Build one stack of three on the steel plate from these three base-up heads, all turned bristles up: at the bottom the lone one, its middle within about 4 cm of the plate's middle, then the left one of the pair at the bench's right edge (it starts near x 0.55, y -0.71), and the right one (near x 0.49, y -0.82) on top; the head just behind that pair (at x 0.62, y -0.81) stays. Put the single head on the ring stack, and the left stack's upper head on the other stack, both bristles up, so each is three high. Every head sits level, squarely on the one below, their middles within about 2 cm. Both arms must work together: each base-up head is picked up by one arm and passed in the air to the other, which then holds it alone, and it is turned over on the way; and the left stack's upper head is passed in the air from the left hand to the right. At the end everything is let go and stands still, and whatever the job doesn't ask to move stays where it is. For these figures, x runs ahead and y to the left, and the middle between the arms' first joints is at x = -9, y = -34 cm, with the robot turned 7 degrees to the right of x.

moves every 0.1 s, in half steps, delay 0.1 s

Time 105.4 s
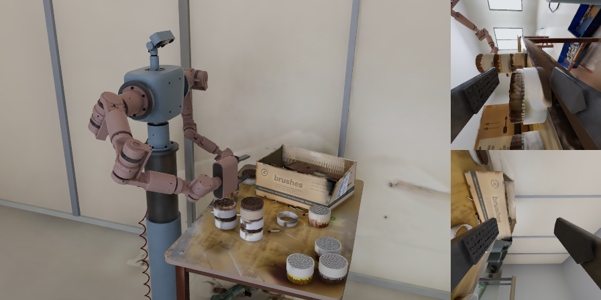C520 R523665656561499579500400499081e420630558 L495732768489510401502599510075e446687837

L497500480
L500500494
hold
hold
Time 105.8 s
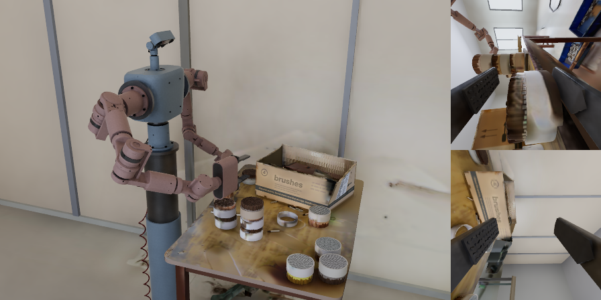C520 R523665656561499579500400499081e420630558 L495732764489510401502599510075e445688834

L500500500501500502460
L500500500501500502460
L498500501500500500460
L498500501500500500460
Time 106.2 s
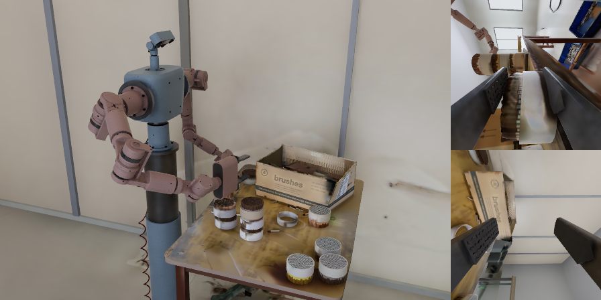C520 R523665656561499579500400499081e420630558 L495732764489511401501599510047e445688834

L500500500500500500460
L500500500500500500460
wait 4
L500486500
L500472500
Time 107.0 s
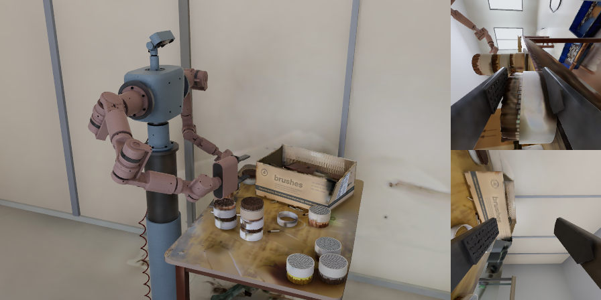C520 R523665656561499579500400499081e420630558 L495732764489511401501599511047e445687834

L502454499
L504442499
L506450498
L506462498
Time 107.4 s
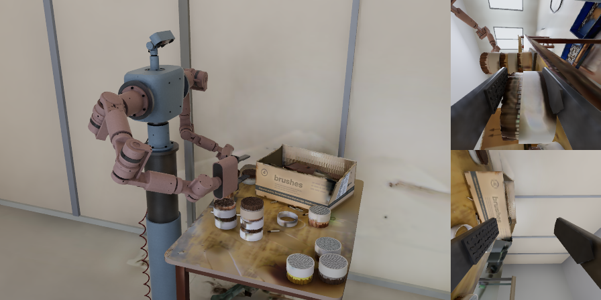C520 R523665656561499579500400499081e420630558 L495723763489512401500599512046e441687834

L504480499
L500496500
hold
hold
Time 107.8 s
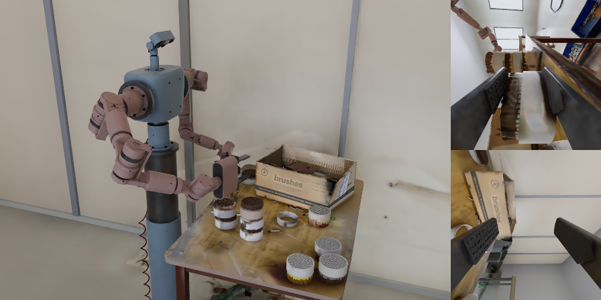C520 R523665656561499579500400499081e420630558 L496719763489512401501599512046e441687834

L506486492499502498490
L511472483499504496490
L523444469499506492490
L531422457500510487490
L538406446499512485490
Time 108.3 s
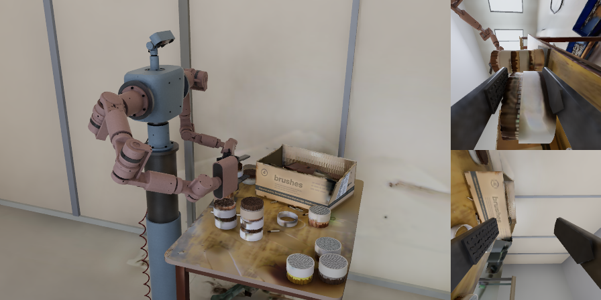C520 R523665656561499579500400499081e420630558 L499711759486512402504599512046e444688832

L540398439501512485490
L540398433498512484490e569510444
L540400428499510485490e578506432
L536402417498508488490
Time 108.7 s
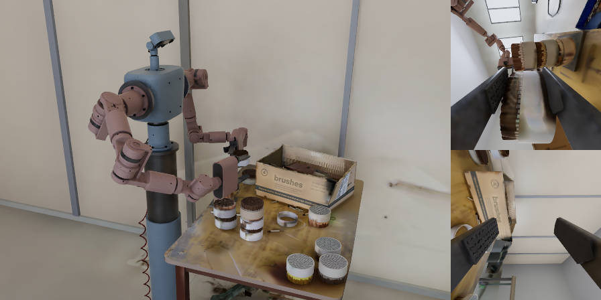C520 R523665656561499579500400499081e420630558 L507690746479514403513598511046e456689823

L534406411496506489490
R499496496500492500500 L528416401495502493490
R497494492500486500500 L526422393494500496490
R499488485497472499500 L517434386494496500490
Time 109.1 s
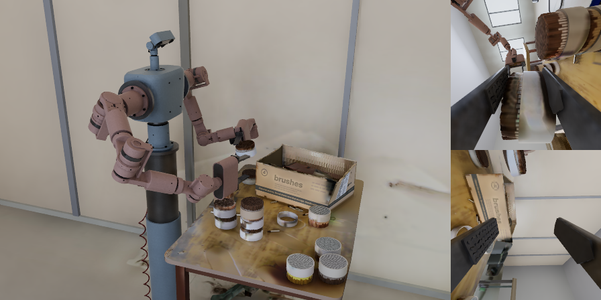C520 R522664655558499581500400499081e422629558 L513673727477513404518598509046e468688809

R495482480499462498500 L511444381494492502490
R497478480499458496500 L503456378494490506490e480484403
R495478480499458498500 L500466375493488509490e465482408
R498484488497470499500 L492478371492486513490
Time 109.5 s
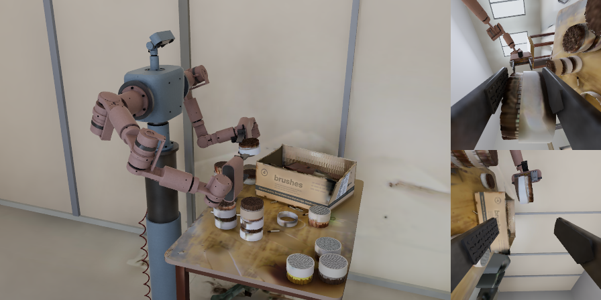C520 R521661651534499594501400499081e433624563 L516663702483509402514599507046e467686791

R500490494499480498500 L487488373490484514490
R501494497499490498500 L484494385492484513490
L486494395493486515490e450488467
L490496425493490511490e474498492
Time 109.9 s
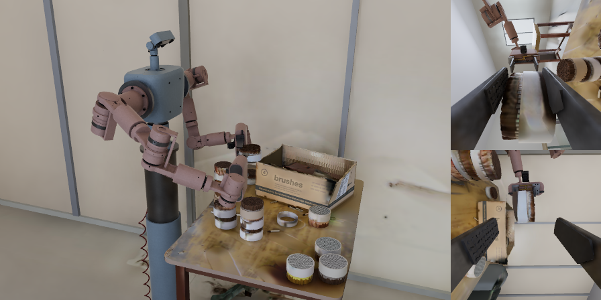C520 R521659649522500597500400500081e442624569 L515660676494502400504600502046e456682777

L490500453498494505490
L495500479
L497498492e502504506
Le505504509
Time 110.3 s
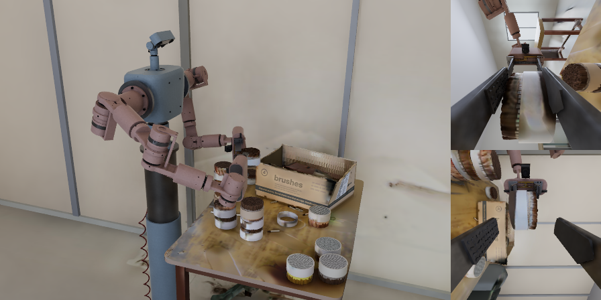C520 R521659649522500597500400500081e442624569 L513660668498500400500600500046e452681775

hold
hold
hold
R501500515
R501502527
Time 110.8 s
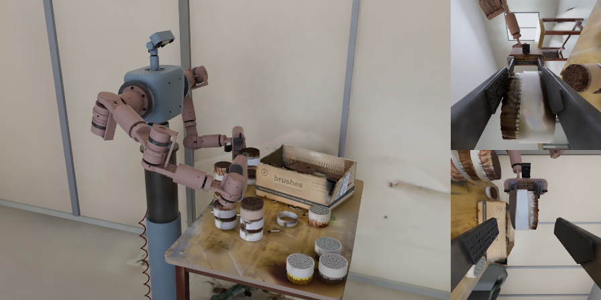C520 R521659650522500598500400500081e442624569 L513660667498500400500600500046e453682776

R503502545
R506502559
R507500550
R507498538
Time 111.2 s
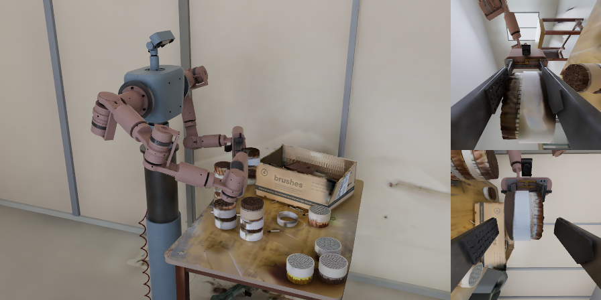C520 R522660659522500598500400500081e443624570 L513660667498500400500600500046e453682776

R503498520
R500500506
hold
hold
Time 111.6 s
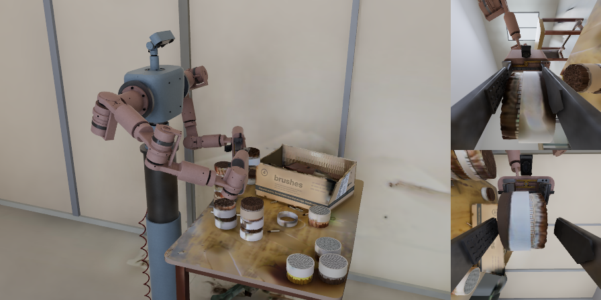C520 R522659663522500598500400500081e444624571 L513660667498500400500600500046e453682776

hold
R500500500500500500460
R500500500500500500460
R500500500500500500460
R500500500500500500460
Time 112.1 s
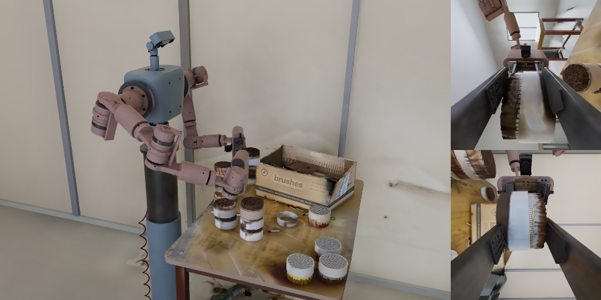C520 R522659664522499598500400499046e444624571 L513660667498500400500600500046e453682776

R500500500500500500460
R500500500500500500460
hold
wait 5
L500500500500500500537
